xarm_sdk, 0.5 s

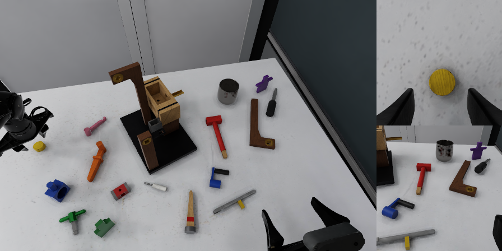R 176 -284 159, 94 5 -33, 6 -100 4, 104. L 517 349 58, 22 25 -94, 72 -70 -2, 51. Camera 81 -54 646, 57 -9 -81, -16 -99 0
right.set_servo_cartesian([176.2, -284.5, 159.2, 173.0, -70.6, 10.3])
right.set_gripper_position(844)
left.set_servo_cartesian([517.4, 348.9, 57.7, -179.0, -19.5, 45.4])
left.set_gripper_position(411)

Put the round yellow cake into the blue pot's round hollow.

left.set_servo_cartesian([519.9, 349.6, 60.1, -179.6, -20.2, 45.8])
left.set_gripper_position(402)
